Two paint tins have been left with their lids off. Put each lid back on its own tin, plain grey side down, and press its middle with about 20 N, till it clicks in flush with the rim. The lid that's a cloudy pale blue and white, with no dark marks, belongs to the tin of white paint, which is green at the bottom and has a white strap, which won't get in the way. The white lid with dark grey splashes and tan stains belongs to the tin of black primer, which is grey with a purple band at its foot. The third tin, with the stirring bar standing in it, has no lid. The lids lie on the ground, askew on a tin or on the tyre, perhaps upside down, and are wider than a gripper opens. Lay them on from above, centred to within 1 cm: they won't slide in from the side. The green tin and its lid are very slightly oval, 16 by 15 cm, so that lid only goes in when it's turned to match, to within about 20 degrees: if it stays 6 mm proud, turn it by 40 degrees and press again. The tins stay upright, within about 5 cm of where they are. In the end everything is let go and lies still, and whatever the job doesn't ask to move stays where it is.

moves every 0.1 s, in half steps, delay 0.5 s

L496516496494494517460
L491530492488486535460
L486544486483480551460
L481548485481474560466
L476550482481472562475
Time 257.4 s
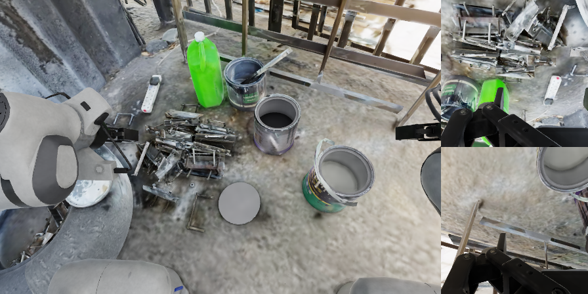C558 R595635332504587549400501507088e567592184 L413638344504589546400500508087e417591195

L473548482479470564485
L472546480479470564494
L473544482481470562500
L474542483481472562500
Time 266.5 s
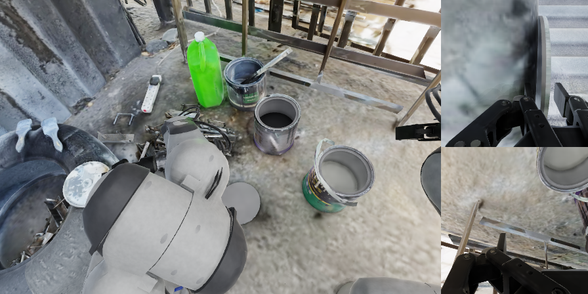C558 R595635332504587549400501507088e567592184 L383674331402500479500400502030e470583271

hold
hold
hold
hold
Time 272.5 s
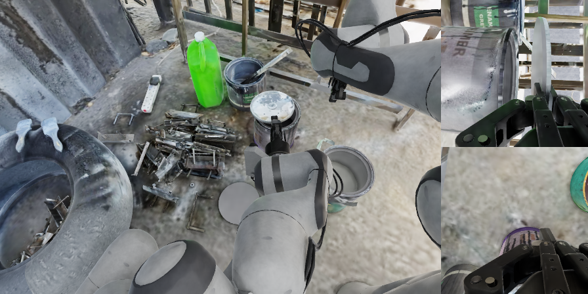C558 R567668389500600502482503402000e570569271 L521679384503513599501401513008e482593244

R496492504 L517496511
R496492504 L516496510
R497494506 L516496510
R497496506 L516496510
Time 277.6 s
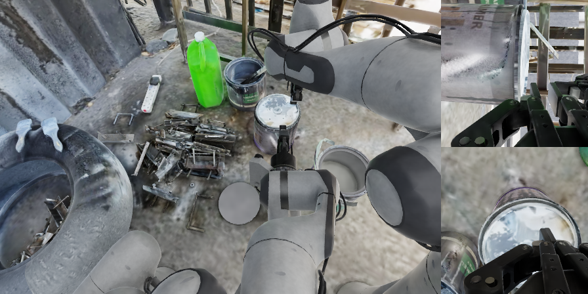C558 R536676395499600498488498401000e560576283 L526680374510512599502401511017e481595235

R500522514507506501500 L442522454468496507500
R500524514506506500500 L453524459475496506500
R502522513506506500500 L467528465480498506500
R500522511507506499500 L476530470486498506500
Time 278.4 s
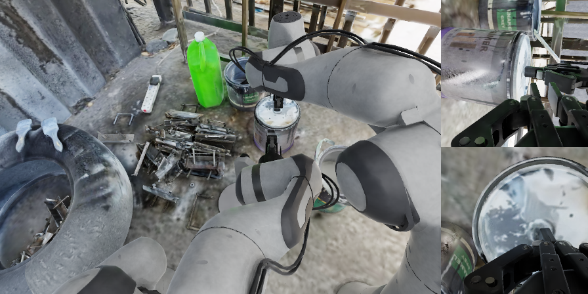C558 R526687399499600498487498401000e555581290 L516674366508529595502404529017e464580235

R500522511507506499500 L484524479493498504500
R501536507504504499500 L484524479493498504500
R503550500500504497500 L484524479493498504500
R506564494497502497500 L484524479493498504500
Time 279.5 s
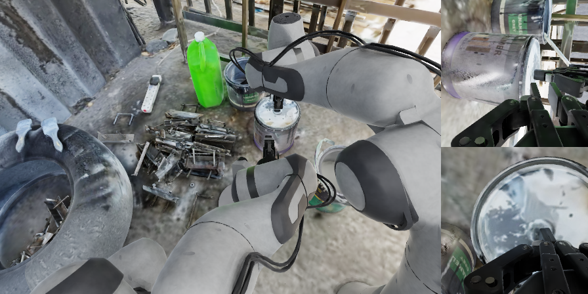C558 R526688399499600497487497401001e555582291 L514677363507534594503406534017e461578236

R500466489500500500540 L487496496496500501483
R498432476500498500540 L476494490490500501483
R494424452501498501540 L453498479476500499486
R494426429503496500540 L435502469465498499500
R495446414503496500540 L426510467458498500500
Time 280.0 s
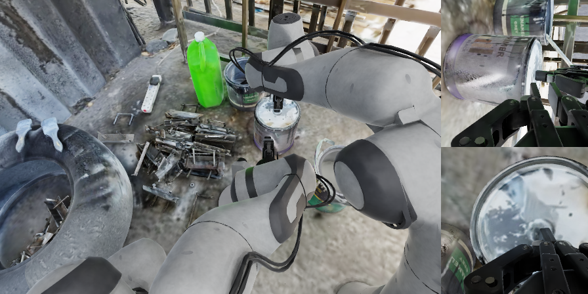C558 R526688399499600496487496401000e555582291 L513678362507535594504406534017e460577236

R498470402504496499540 L425514465455498500500
R501488402503496497540 L429514467458498500500
R501498405506496497537 L432512467460498500500
R501502414508498497527 L435510467465500502500
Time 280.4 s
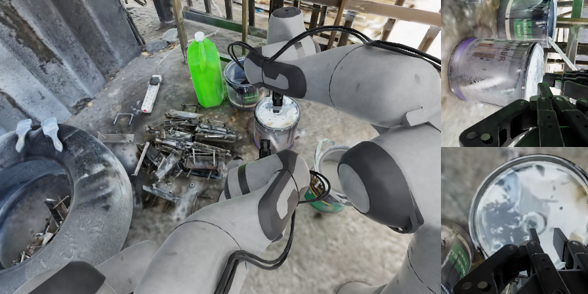C558 R524683397498600496488496401028e555580289 L509677361507540591504408540000e456576235

R501504419508498497518 L437514464465502502500
R502502424510500499508 L442520462465502502500
R502502426510500499500 L445524462465502502500
R501504425510500499500 L442528462462500505500
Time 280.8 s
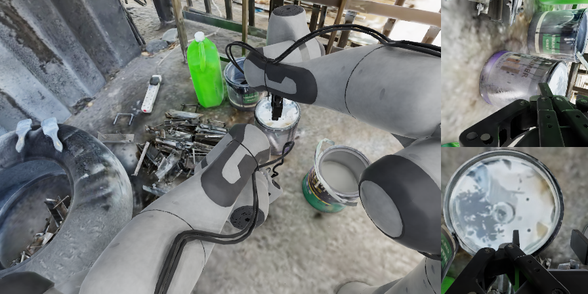C558 R522677386497600494491494401065e558575281 L498679356505561579502421561000e448572234

R497508421511500497500 L440528461459500505500
R494516415511500497500 L439528457456500505500
R491522410513498498500 L437528455455500503500
R486540397511498500500 L436536448453500505500
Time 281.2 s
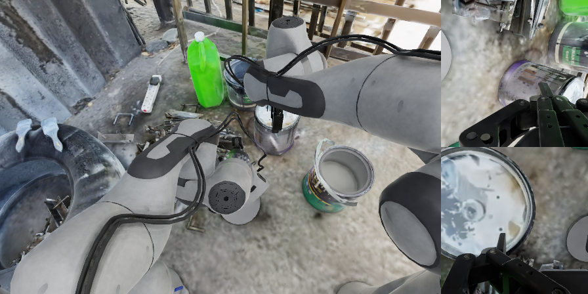C558 R521678377496600494494494400088e561571274 L490679353506574567501433574000e434568235

R482558387511498500500 L435538441452500503500
R478578380511498500500 L440544435452500503500
R475590377511498500500 L447548434451500502500
R475602383510498501500 L454558435453500502500
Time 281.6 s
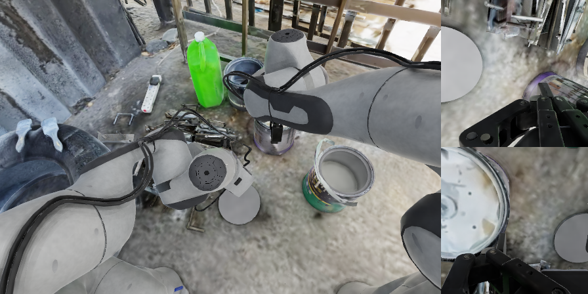C558 R519680367496600494496494400088e563569268 L481683348505586550500450587000e419566240

R478606391510498501500 L460568441453500502500
R481614405510500501500 L466590449459500502500
R481622417509502503500 L470608456465502502500
R482632429507502504500 L474624466470502504500
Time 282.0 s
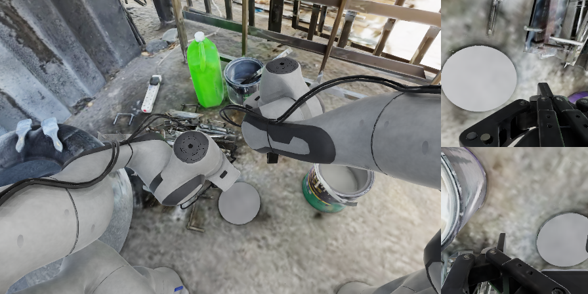C558 R515687355495600495499495400088e564567262 L473690342504595530500470595000e411566244

R483638438506502503500 L479634473473500504500
R490612459506504503500 L487610487483500506500
R493584476504504501500 L492584500492500506500
R496546490504504501500 L497548511497502506500
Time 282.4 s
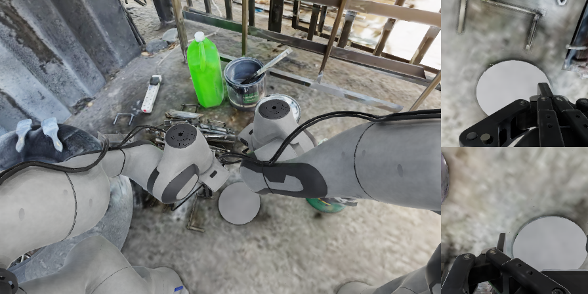C558 R510704338496600497503498400088e562567262 L466701332506600505499495600000e410566251

R496518496506504503500 L504520516
R493502499506504503500 L507502516
R492496500506504503500 L509494514
R493496499506504503500 L507492513
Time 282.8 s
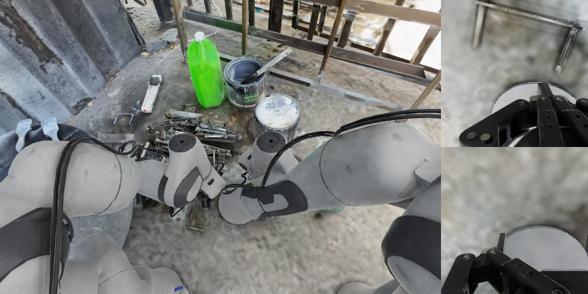C558 R508723330495600498504498400088e555571269 L462719326506600492499508600000e421565265

R494496497506504503500 L507494510
R496498496506504503500 L506494508
R496498496506504503500 L506494508
R496498496506504503500 L507494507
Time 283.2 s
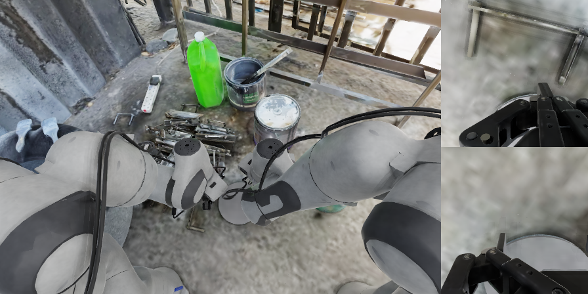C558 R508727330496600498504498400088e553573273 L462724326503600491499509600000e428566270

R496498496506504503500 L507494507
R496498496506504503500 L507494507
R497498492 L507494507
R499500490 L507494507
R501500490 L506496506
R503498494 L503496503
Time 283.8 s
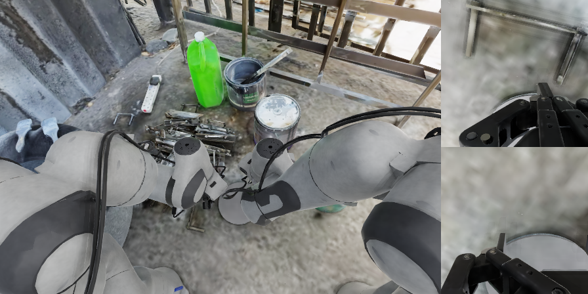C558 R508727330495600498503498400088e553573273 L462724327503600491499509600000e428566270

R504498496
R504498496
R504498496
R504498496
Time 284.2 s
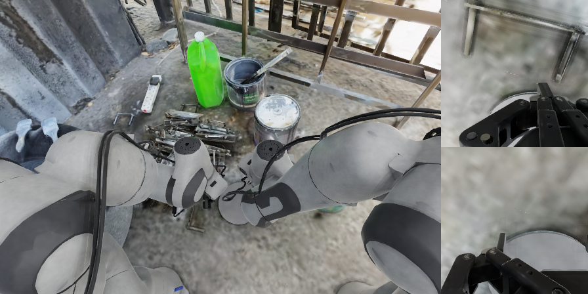C558 R507727330494600500502500400088e552573273 L462723328504600492500508600000e428566270

R504496496
R503496497
R501496499
R501494499
R501494499
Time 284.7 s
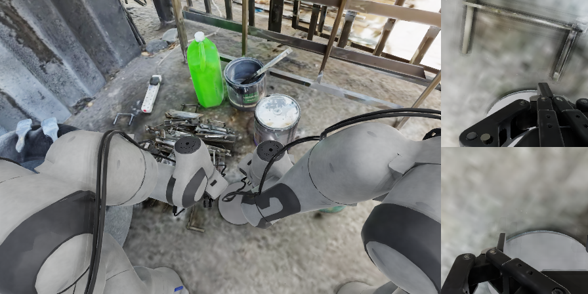C558 R507727330494600500502500400088e552573273 L462723328504600492500508600000e428566270

R501494499
R501494499
R500510494 L501516496
R501528490 L500532492
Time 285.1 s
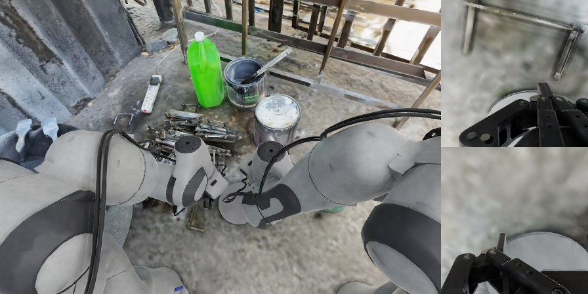C558 R507727330494600500502500400088e552573273 L462723328504600491499509600000e428566270

R500536492 L503540491
R499542493 L503542497
R497538497 L503536500
R494534500 L504528504
R494528503 L504522507
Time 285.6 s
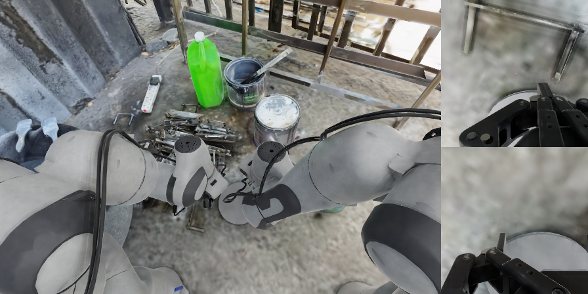C558 R507728329494600500502501400088e552573273 L462723327504599490499510600000e428567271

R493524504 L504518507
R492524506 L504516507
R490524507 L504516507
R482524507 L503514506
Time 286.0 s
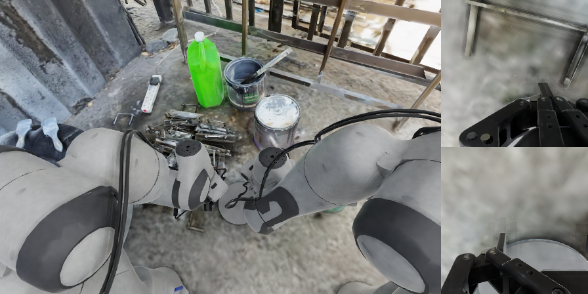C558 R508731328494600501502501400088e551574275 L462728326504599489499511599000e433568274

R473524507 L503514506
R469524509 L500514506
R472524509 L500512506
R473524510 L500512506
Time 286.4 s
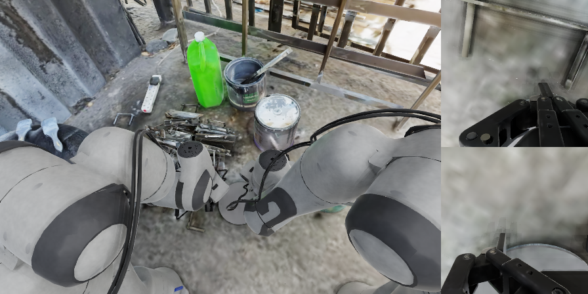C558 R508733327494600501502501400088e549575276 L463729326504599489500511599000e435568275

R473524510 L500512506
R472522509 L500514506
R469526509 L499514507
R470526507 L500512506
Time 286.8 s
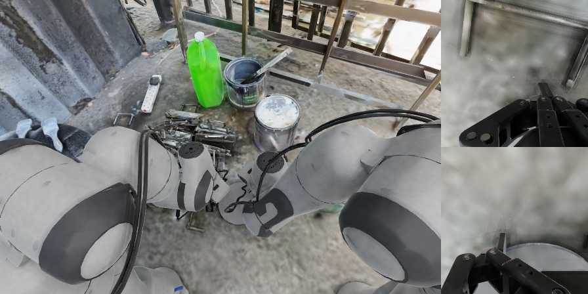C558 R506735327494600501502501400088e548576277 L463730326504599489500511599000e437569276

R470524507 L500512506
R470524507 L500510506
R470524507 L500510506
R500500500500500500500 L500500500500500500500
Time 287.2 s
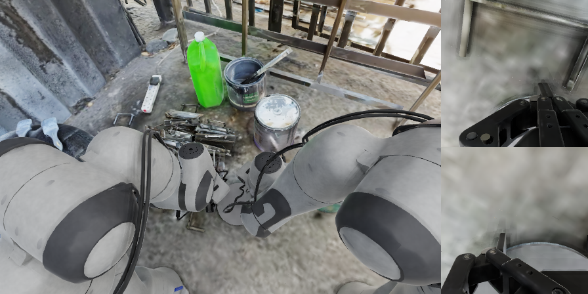C558 R505735327494600501501501400088e547576278 L463731326504599489500511599000e437569276

hold
R500498500
hold
hold
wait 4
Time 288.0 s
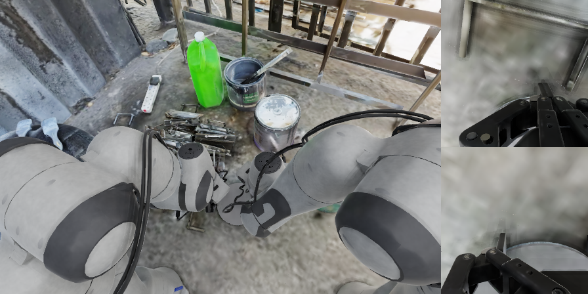C558 R505735327494600501500501400088e547577278 L463731326505599489500511599000e437569276

R492500503500498503500 L507502504501502499500
R482500504500496506500 L514502506506502497500
R470498507501496507500 L523502508507502496500
R460498509501492507500 L531500511508500494500
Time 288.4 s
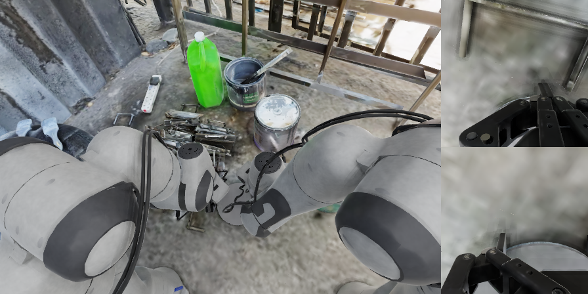C558 R505735327494600501500501400088e547577278 L463731326505599489499511599000e437569276

R449496509503490508500 L540498514508502494500
R436494508503490508500 L548494514508502494500
R429490506504488510500 L555488515508502494500
R421486503504488510500 L561484515508502494500
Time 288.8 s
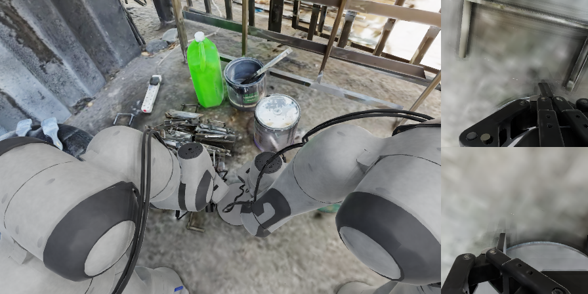C558 R505735327493600501500501400088e547577278 L463731326505599489500511599000e437569277

R424480501503486508500 L561476512508502494500
R425472496503486508500 L558466509508502494500
R426464495503486508500 L558458507510502496500
R428454493503486508500 L557450505510502496500
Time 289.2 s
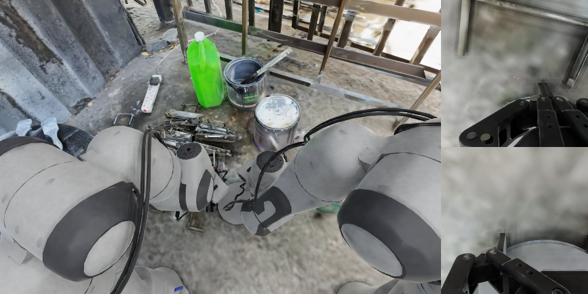C558 R505735328492600502498502400088e548577278 L464731326507599489500511599000e437569277

R432448492503488508500 L552444501508500494500
R462452496500492506500 L528450491504498496500
R492468500 L508466489
R506482500 L498480487
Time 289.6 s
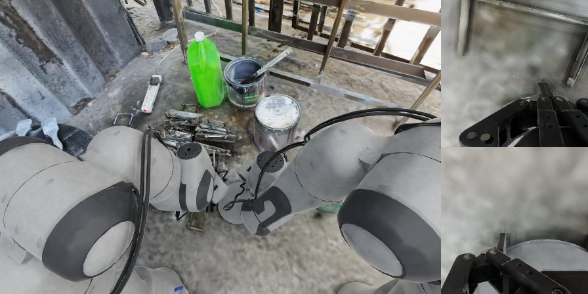C558 R505735329492600502497502400088e548576278 L464731326507599489501511599000e437569277

R510492499496496496500 L491490486
R511498497496496496500 L489496486500494500500
R511498497496496496500 L487498487500494500500
R511498497496496496500 L489496489
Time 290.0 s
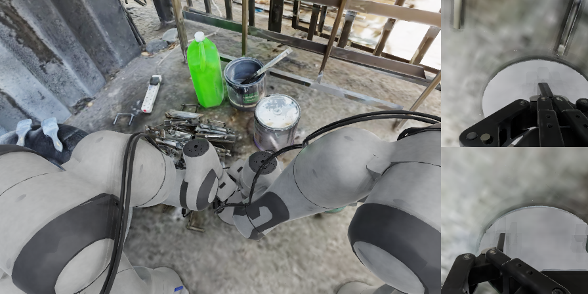C558 R495728328487599505502505400088e549575275 L472724328508599493504507600000e433567272

R510498499496496496500 L490496490
R510498499496496496500 L490496490
R510498499496496496500 L490496490
R510498499496496496500 L490496490
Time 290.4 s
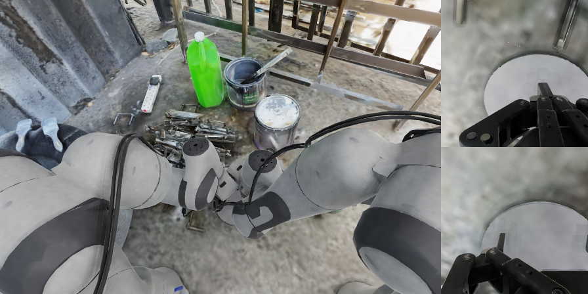C558 R495727328486599505502506400088e550574274 L472723327509599493504507600000e432567271

R510498499496496496500 L490496490
R507496501 L491496492
R504496504 L493496496
R503498506 L497496500
R501500507
R501500507
R501500507
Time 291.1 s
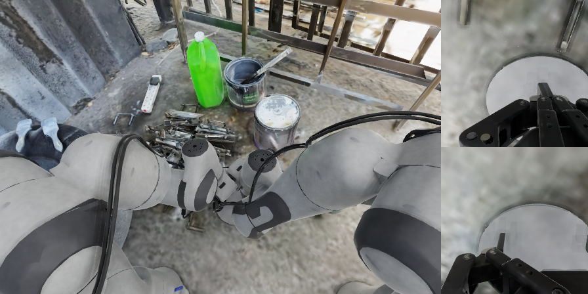C558 R495727327487599504502504400088e550574273 L472723326509599493503507600000e431567270

R501500507
R501500507
R501500507
R500500506 L503502500
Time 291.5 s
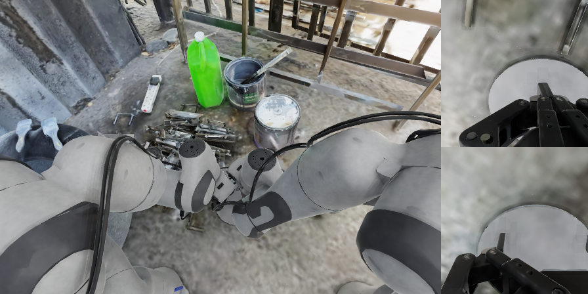C558 R496727327488599503502504400088e550573273 L471722326510599493501507600000e429566269

R500500506 L503502500
R499500504
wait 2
R521504504497502497500 L468508504500498506500
R542504505494502492500 L432512506499498510500
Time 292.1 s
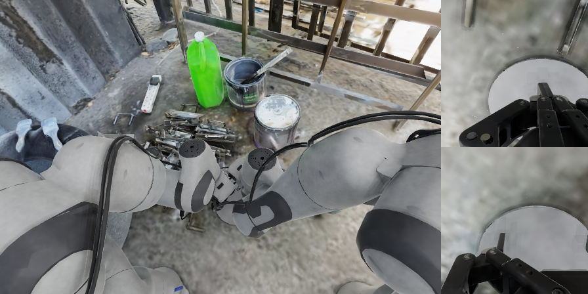C558 R496727327488599503503504400088e550573273 L471722326509599493502507600000e429566269

R551520505494502492500 L422528508499496510500
R548532505496502493500 L425540508499496507500
R530528501 L451534505
R517526494 L472526503
R507520493 L486516503
R500514494 L492510506
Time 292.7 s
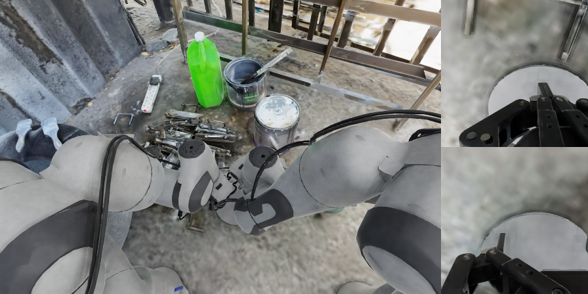C558 R498727328490599502503502400088e551573273 L469722326507600493502507600000e429566269

R501512496 L494506506
R500512497 L494506506
R500512497 L494506506
R500512497 L494506506
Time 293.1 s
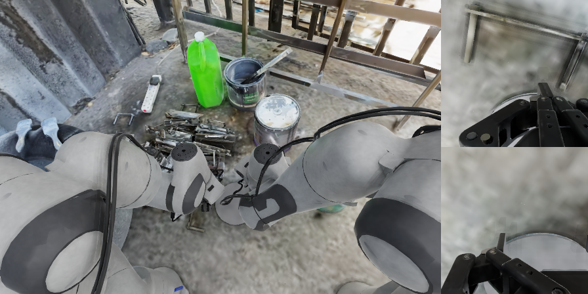C558 R504729329493600500502500400088e551574275 L460726326504600493498507600000e430567272

R500512497 L494506506
R500512497 L494506506
R500510497 L496504507
R499508499 L497504506
R497506500 L501502504
R496502501 L506500503
R497502503 L507500504
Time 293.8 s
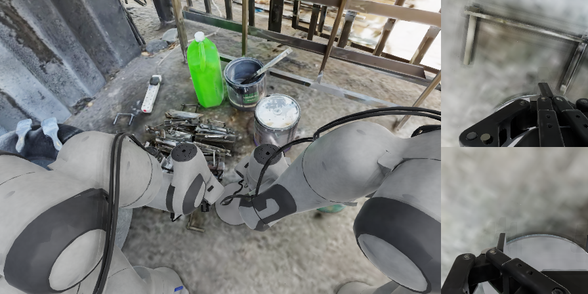C558 R504730329493600500502500400088e551574275 L460727326504600493499507600000e430567272

R496502504 L507500504
R496502504 L507500504
R496502504 L506500506
R497500503 L504500504
